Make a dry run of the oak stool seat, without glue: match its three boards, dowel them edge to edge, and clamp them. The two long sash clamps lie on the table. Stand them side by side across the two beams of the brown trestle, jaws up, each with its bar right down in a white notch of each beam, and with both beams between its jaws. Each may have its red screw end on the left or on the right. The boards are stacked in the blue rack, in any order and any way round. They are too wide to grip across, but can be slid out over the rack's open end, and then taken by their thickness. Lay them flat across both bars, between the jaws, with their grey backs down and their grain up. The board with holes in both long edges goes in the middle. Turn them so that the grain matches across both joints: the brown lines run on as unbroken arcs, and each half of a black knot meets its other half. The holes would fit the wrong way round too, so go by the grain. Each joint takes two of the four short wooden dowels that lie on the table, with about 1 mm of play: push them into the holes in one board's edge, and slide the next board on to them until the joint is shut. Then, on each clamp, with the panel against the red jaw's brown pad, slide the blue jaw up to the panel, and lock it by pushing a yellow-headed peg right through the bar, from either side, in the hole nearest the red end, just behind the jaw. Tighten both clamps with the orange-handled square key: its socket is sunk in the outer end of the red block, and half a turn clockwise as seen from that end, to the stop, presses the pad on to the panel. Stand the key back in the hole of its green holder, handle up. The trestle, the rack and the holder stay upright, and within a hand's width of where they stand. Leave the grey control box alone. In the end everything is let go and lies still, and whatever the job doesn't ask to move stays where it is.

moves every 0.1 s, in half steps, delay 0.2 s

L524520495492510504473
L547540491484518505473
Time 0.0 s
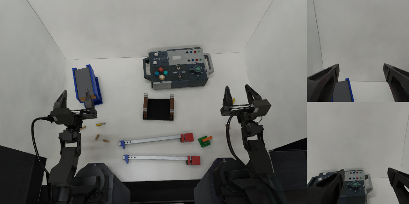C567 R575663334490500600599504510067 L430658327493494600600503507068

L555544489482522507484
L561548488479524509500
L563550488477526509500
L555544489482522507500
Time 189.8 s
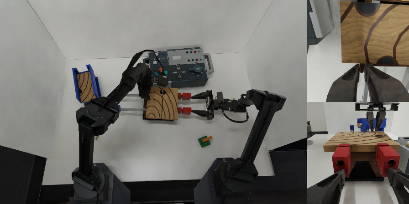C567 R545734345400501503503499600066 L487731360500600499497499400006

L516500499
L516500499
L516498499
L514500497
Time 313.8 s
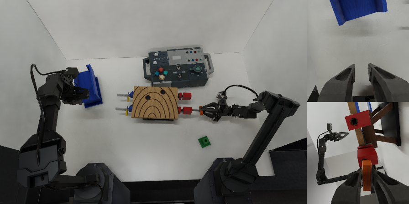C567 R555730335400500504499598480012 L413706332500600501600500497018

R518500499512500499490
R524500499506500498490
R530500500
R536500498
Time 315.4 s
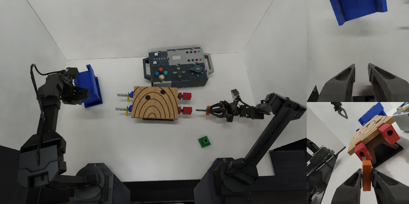C567 R564731336400500504504555583012 L413706332500600501600500497018

R498498498608500496490
R498498496608500496490
R498498496608500496490
R498498496608500496490
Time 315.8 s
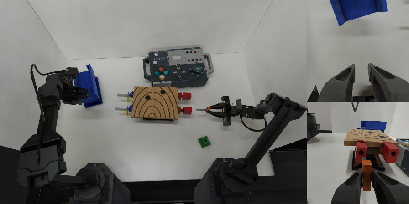C567 R564731336400500504504484599012 L413706332500600501600500497018

R500498496606500496490
R500498496606500496490
R498498494606500496490
R503500522576500496490
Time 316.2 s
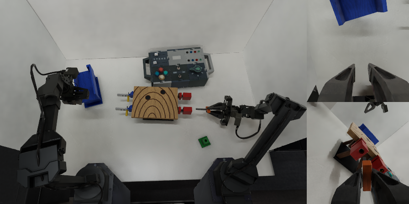C567 R564730337400500504503421561012 L413706332500600501600500497018

R507500549546500499490
R504500542520500499490
R500500540516498499490
R499500544518498499490
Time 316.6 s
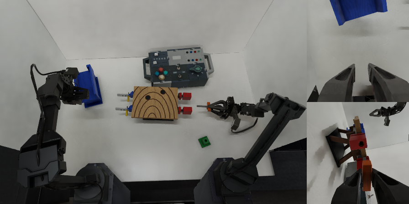C567 R565730341400500505501402519012 L413706332500600501600500497018

R501500544518500499490
R498500528510500501490
R495500522508498500490
R493500522508498500490
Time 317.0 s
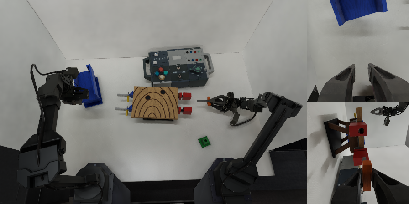C567 R566730348400500504500400508012 L413706332500600501600500497018

R491500523508500498490
R491500521506500498490
R487500515
R483500511
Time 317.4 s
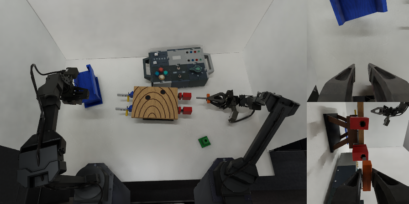C567 R566730352400500504500400502012 L413706332500600501600500497018

R481502509502500500490
R482502507
R488502505
R492500504
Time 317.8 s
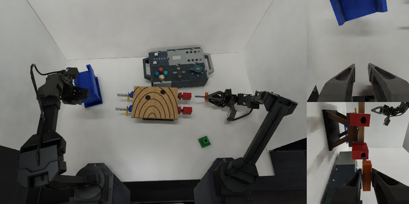C567 R564730353400500504500400500012 L413706332500600501600500497018

R496500502
R496500502
R496500502
hold
hold
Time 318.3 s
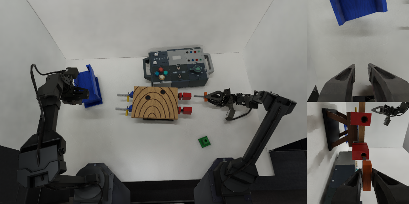C567 R563730354400500504500400499012 L413706332500600501600500497018

hold
hold
R494498500
R488498501500500498490
